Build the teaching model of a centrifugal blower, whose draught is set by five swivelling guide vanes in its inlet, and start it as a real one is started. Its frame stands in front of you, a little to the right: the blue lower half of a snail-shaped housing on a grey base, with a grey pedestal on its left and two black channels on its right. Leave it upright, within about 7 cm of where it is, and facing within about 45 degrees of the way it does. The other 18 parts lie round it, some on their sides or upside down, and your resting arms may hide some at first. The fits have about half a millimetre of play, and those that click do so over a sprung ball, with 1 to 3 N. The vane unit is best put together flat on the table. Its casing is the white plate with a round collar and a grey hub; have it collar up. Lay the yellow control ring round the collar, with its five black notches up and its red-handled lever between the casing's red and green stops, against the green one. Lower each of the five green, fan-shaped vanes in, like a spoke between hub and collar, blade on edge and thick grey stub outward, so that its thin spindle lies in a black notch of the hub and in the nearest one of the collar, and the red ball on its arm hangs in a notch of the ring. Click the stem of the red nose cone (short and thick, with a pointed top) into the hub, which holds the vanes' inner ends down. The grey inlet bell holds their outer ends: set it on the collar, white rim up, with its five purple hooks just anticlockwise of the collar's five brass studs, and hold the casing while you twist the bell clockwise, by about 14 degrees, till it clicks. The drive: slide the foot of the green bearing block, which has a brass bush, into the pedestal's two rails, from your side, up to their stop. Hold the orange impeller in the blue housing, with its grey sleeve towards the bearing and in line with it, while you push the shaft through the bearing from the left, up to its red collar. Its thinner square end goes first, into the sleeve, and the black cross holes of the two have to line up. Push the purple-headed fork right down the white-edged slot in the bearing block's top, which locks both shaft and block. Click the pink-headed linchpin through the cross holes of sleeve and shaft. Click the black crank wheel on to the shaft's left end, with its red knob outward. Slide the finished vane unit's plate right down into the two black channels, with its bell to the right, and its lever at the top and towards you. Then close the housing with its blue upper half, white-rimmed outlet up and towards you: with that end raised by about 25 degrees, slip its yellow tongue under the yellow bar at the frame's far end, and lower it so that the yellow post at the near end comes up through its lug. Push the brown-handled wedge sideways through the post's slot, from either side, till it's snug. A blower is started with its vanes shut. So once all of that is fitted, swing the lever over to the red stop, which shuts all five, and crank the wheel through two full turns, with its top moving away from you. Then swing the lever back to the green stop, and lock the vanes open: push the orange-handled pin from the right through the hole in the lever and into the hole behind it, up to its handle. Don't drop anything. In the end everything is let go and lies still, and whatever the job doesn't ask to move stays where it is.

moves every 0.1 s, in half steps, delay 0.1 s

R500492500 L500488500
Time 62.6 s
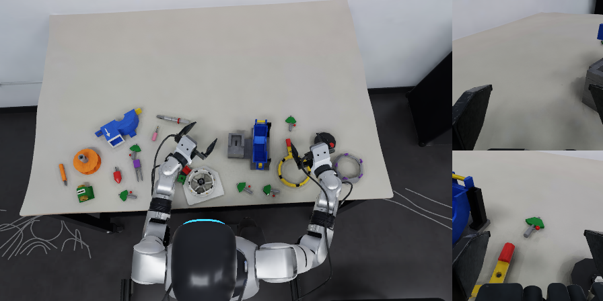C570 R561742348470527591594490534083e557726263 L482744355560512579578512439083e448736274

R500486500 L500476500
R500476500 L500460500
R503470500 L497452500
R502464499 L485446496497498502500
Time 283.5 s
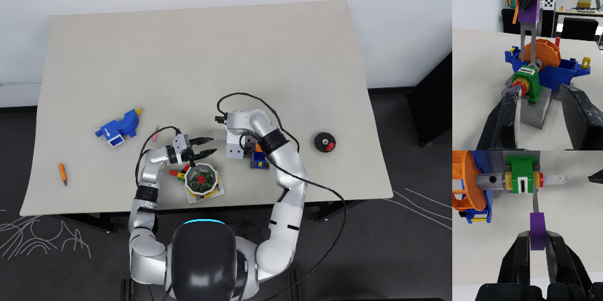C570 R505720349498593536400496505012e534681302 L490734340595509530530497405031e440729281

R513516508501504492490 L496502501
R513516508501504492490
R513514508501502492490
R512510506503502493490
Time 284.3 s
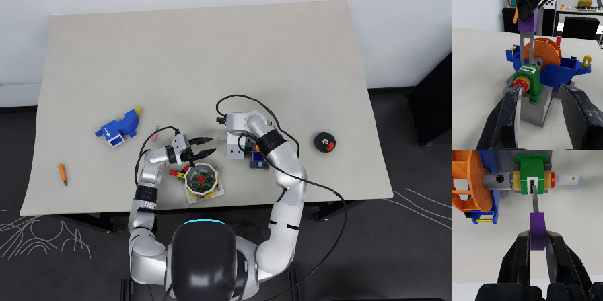C570 R507723350503593536400501506012e534681302 L489734340595509530531497405031e440729281

R505498504
R504498502
R504498502
hold
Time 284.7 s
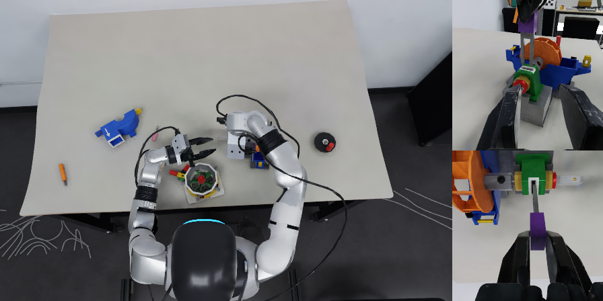C570 R507723350503593536400501506012e534681302 L489734340595509530531497405031e440729281

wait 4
R500500500498502501490
hold
hold
R498502497498502501490
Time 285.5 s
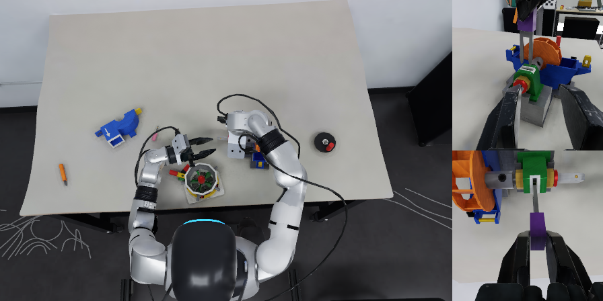C570 R507723350503593536400501507012e534680302 L489734340595509530531497405031e440729281

R498504497
R498506497
R502508499
R504510499
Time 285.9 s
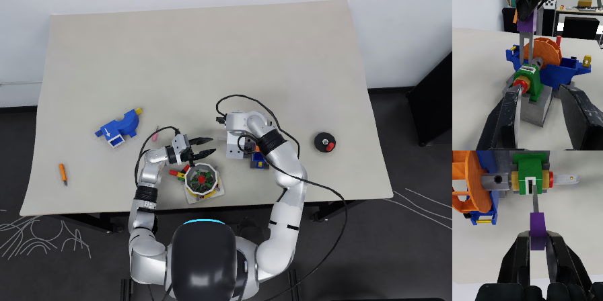C570 R506723350502593536400500507012e534681302 L489734340595509530531497405031e440729281

R506512501
R506512501
R506510501
R504510499
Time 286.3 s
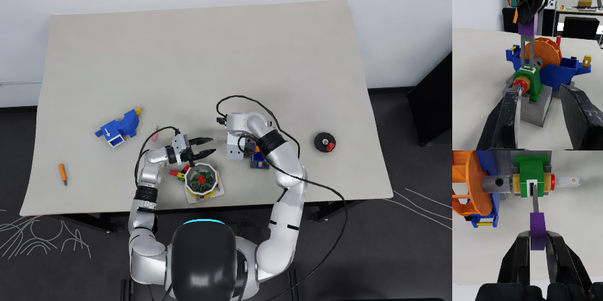C570 R507724350503593536400500507012e534681302 L489734340595509530531497405031e440729281

R506512501
R506512501
R505516504
R506522501
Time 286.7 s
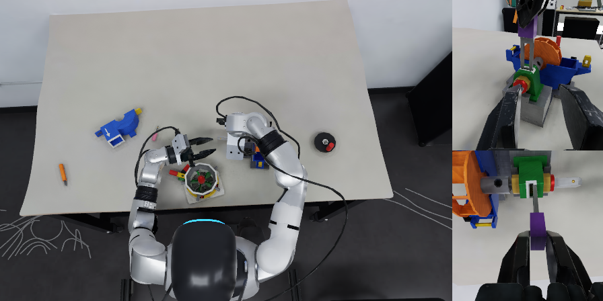C570 R506724350502593537400500507012e535681302 L489734340595509530531497405031e440729281

R506524501
R506528498
R500500500500500500490
R500500500
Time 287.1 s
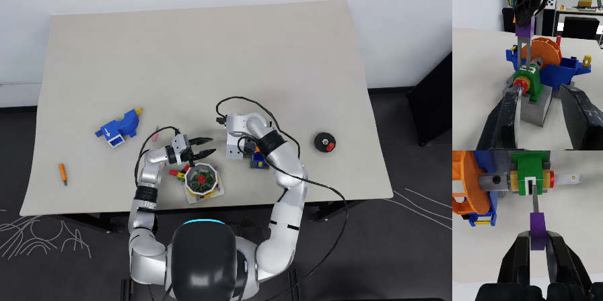C570 R506724351502592538400499507012e535681302 L489734340595509530531497405031e440729281

R502504499
hold
hold
hold
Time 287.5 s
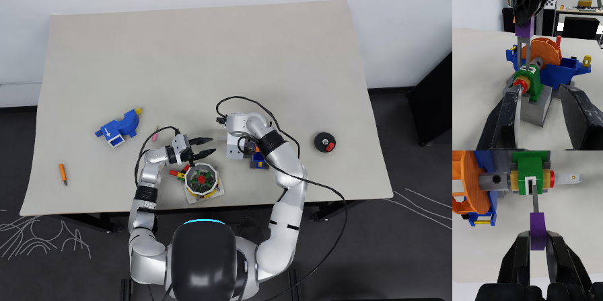C570 R506724351502593538400499507012e535681302 L489734340595509530531497405031e440729281

R502500496
R504498495497504500490
R503496493
R505494496496506498490
R503494498
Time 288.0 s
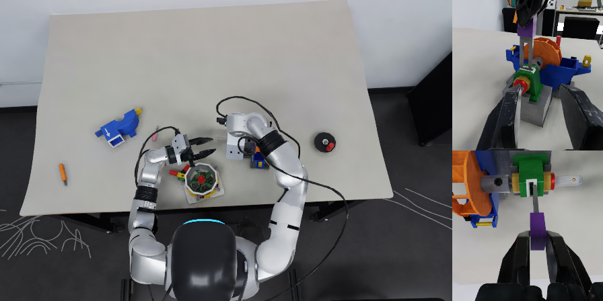C570 R507724350503593536400500509012e535681302 L489734340595509530531497405031e440729281

R503496500
hold
hold
hold
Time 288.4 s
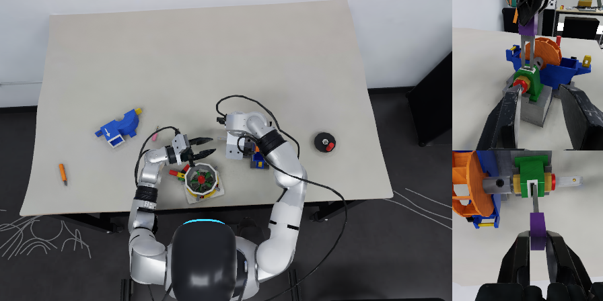C570 R507724350504593536400500510012e534681302 L489734340595509530531497405031e440729281

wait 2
R503500500
hold
R503502500
R502504499
R502506499
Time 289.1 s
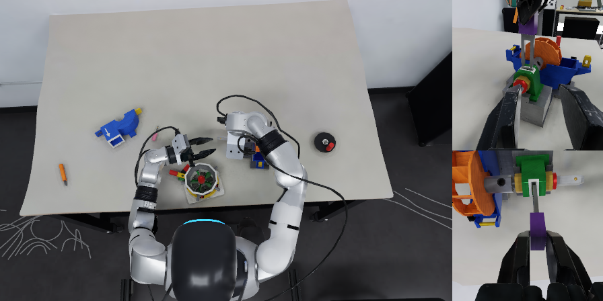C570 R507724350504593536400500510012e535681302 L489734340595509530531497405031e440729281

R503508500
R503510500
R504512502
R503512500
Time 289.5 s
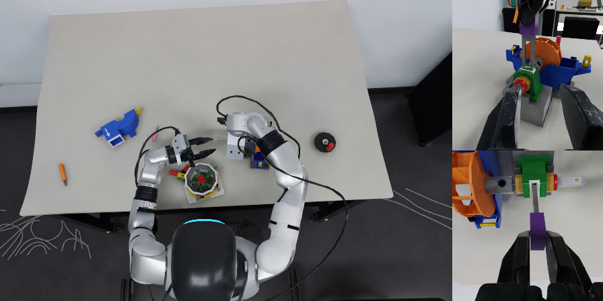C570 R507724350504593536400501510012e535681302 L489734340595509530531497405031e440729281

R503516500
R501520502
R504516502
R503518500
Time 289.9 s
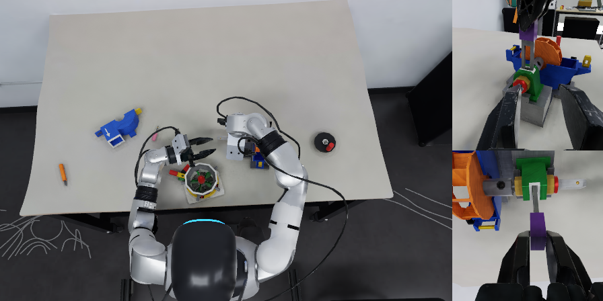C570 R507726350504593536400500510012e535682302 L489734340595509530531497405031e440729281

R503520500
R503522500
R503520500
R502522499
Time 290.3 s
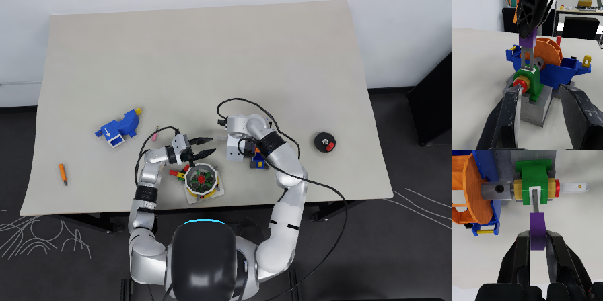C570 R507728350504593536400500510012e535683302 L489734340595509530531497405031e440729281

R500522500
R500522500
R503522500
R503520500
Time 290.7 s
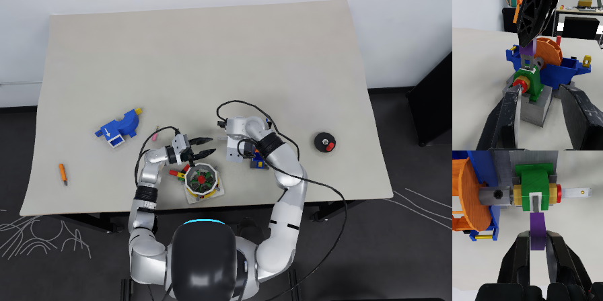C570 R507731350504593536401500510012e535685302 L489734340595509530531497405031e440729281

R502520499
R502522499
R502520499
R501520502
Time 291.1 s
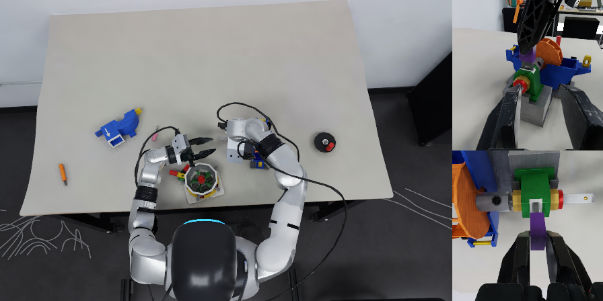C570 R507734350504593536401500510012e535686302 L489734340595509530531497405031e440729281

R500522500
R503522500
R503514500
R502508499
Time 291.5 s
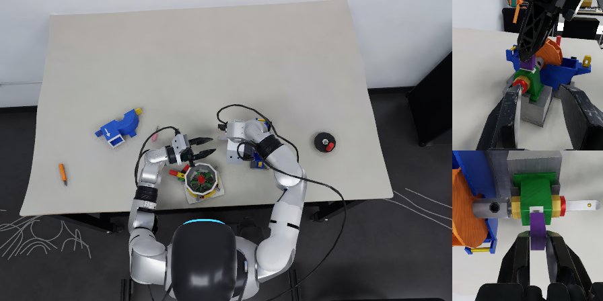C570 R507736350504593536401500510012e535687302 L489734340595509530531497405031e440729281

R502506499
R502506499
R503506500
R501504502
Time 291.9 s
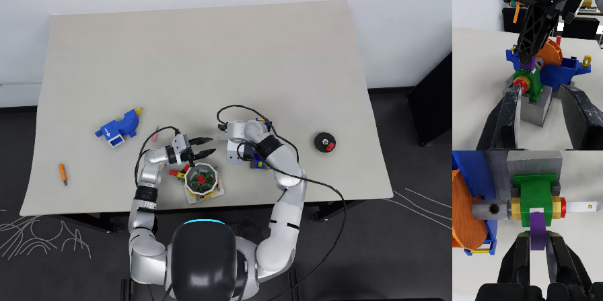C570 R507736350504593536400500510012e535687302 L489734340595509530531497405031e440729281

R502504499
R502504499
R502504499
R502504499
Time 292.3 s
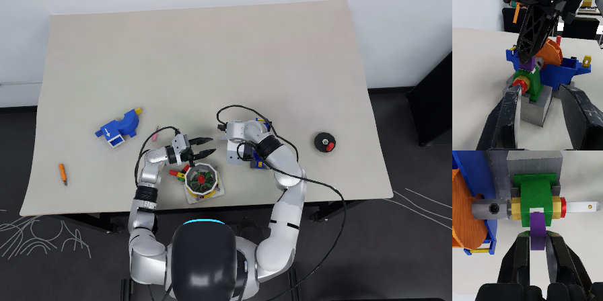C570 R507736350504593536400501510012e535687302 L489734340595509530531497405031e440729281

R502504499500500500514
R502504499500500500510
R502502499500500500508
R497494502
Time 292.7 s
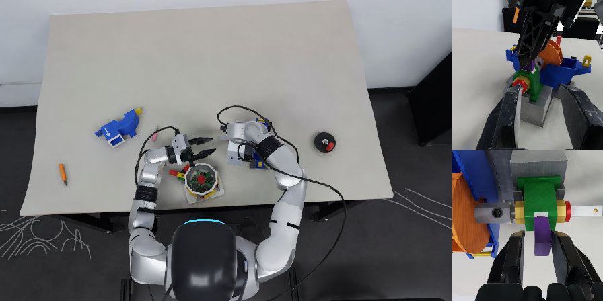C570 R508738350505593535401501511022e536688302 L489734340595509530531497405031e439729281

R497494502
R497494502
R495482496 L490504493509506513500
R497472492 L481508484519512523500
R500460483499506506500 L472514478533520535500
R506456481497512510500 L468514476539526541500
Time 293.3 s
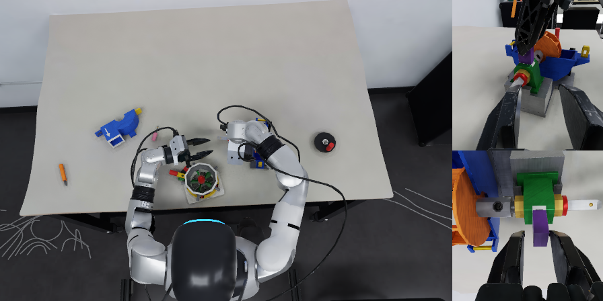C570 R509733349504593536401500512022e539686301 L485735337595519525523513403031e436727281

R518456480495530521500 L458516479544530547500
R530458481493546532500 L451520484548532552500
R539464479492560540500 L447522489550534555500
R544472478490564544500 L446524490550534555500
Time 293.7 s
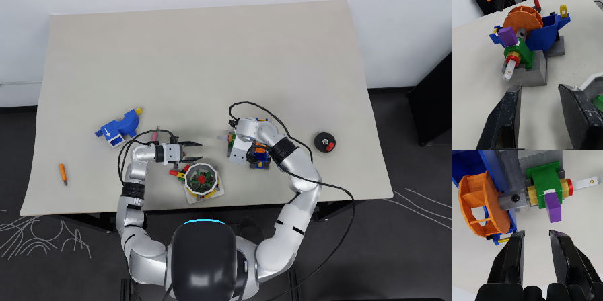C570 R515726347500594534408487536022e546684298 L477737335591539516499540408031e432723283

R542476480490566544500 L444524494550534555500
R543476481491568546500 L443524497550534555500
R543478481490568544500 L442522502550534555500e475456513
R542480482491566546500 L444524504549532554500e475456510
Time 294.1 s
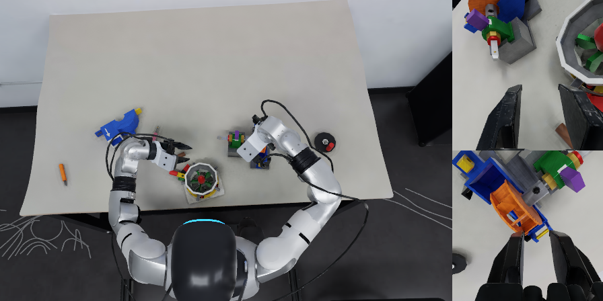C570 R525723343490594531436470571022e556683290 L468740335577562514465560428031e429717285

R542482482491566546500e539490455 L443524507549534554500
R545482484493568545500e535488453 L445526510549534554500
R547486483491568546500 L440520516549532554500
R547490483490566544500 L437520519550532555500
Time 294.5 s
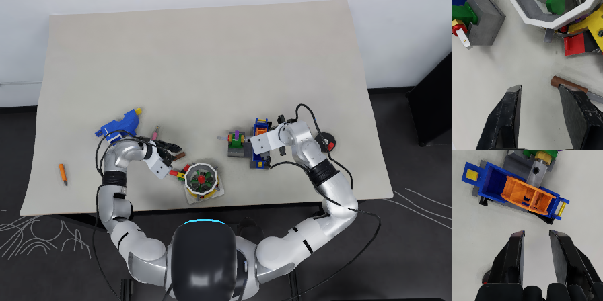C570 R536719340478591535485462591022e564682281 L457744337555580523430560461031e426711286

R549488486491568546500 L437516526550532555500
R548490488493568545500 L438512530551532554500
R548492485493568545500 L434512535551530557500
R548492485493566545500 L431512538553530556500
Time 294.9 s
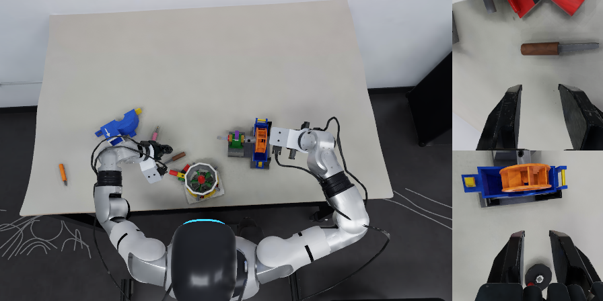C570 R544718337472587541527466590022e567681274 L449747341538585537411544491031e424710285

R551494485491568546500 L431512545551530557500
R548496488491568546500 L430510550551530557500
R549498489493564542500 L445512550544526547500e479482485
R545500490494558536500 L456518544534520537500e486484491
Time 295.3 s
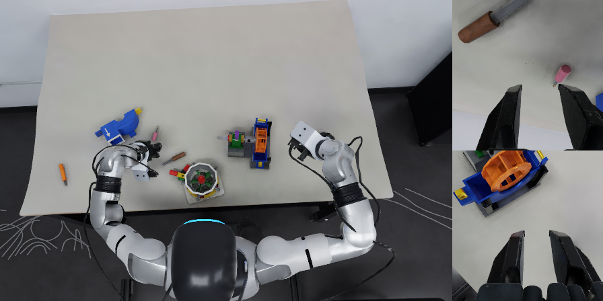C570 R554718334469581550570484569022e569679268 L438750348520580557402511519031e421709283

R536502491495546531500 L477524536521512522500
R531502492496540528500 L483522532515506514500
R525504494495530521500 L485518523509500509500
R519504496497524517500 L488512518505498504500
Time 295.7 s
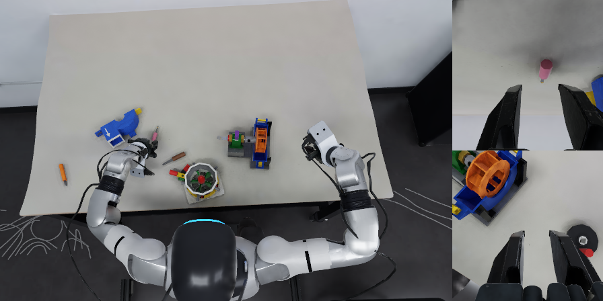C570 R559718333469578554585497552022e569678265 L436754352517577561403502524031e421709282

R513502498499514508500 L492504513
R509502499499508506500 L491500509
R506502498 L493496507
R506502498 L493494507e497490502
